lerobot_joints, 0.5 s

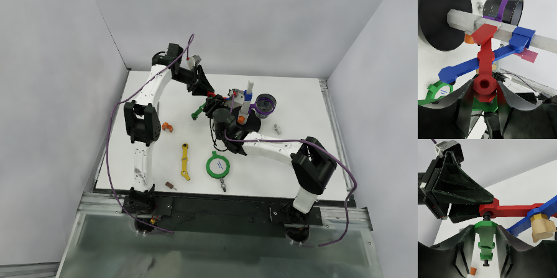R joints 56 103 69 28 45 38, 385 60 237, 98 16 -8, 9 -84 -54, 28. L joints -11 130 128 -62 57 -29, 442 74 229, 9 -87 -48, 2 -48 87, 29. Camera -159 42 930, 47 3 -88, 6 -100 0
{"right_j1.pos": 55.6, "right_j2.pos": 103.3, "right_j3.pos": 68.5, "right_j4.pos": 28.0, "right_j5.pos": 45.4, "right_j6.pos": 37.9, "right_grip.pos": 30, "left_j1.pos": -10.8, "left_j2.pos": 130.0, "left_j3.pos": 127.7, "left_j4.pos": -61.7, "left_j5.pos": 57.3, "left_j6.pos": -28.8, "left_grip.pos": 30}

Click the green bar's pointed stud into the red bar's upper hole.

{"right_j1.pos": 55.5, "right_j2.pos": 104.2, "right_j3.pos": 69.2, "right_j4.pos": 26.8, "right_j5.pos": 46.0, "right_j6.pos": 39.1, "right_grip.pos": 0, "left_j1.pos": -10.8, "left_j2.pos": 130.0, "left_j3.pos": 127.7, "left_j4.pos": -61.8, "left_j5.pos": 57.4, "left_j6.pos": -28.7, "left_grip.pos": 0}
